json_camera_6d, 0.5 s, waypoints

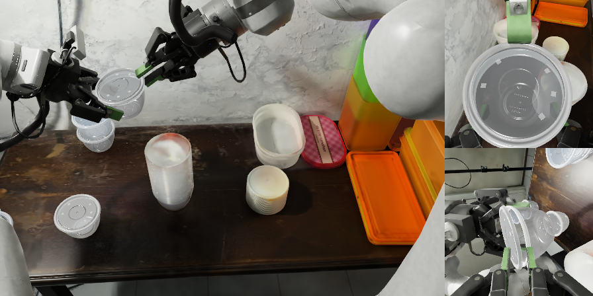R -158 -150 791, -83 53 17, 46 47 75, 24. L -225 -96 821, 74 23 63, 32 70 -64, 79. Camera 829, 1 -67 -74
{"right": {"position": [-0.158, -0.150, 0.791], "rotation": [-0.315, -0.706, 0.634, 0.458, 0.472, 0.753], "gripper": 0.024}, "left": {"position": [-0.225, -0.096, 0.821], "rotation": [0.588, -0.672, -0.449, 0.318, 0.703, -0.636], "gripper": 0.079}}

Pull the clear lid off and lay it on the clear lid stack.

{"right": {"position": [-0.174, -0.162, 0.771], "rotation": [-0.315, -0.703, 0.637, 0.450, 0.480, 0.753], "gripper": 0.024}, "left": {"position": [-0.223, -0.097, 0.821], "rotation": [0.589, -0.670, -0.451, 0.312, 0.704, -0.638], "gripper": 0.045}}
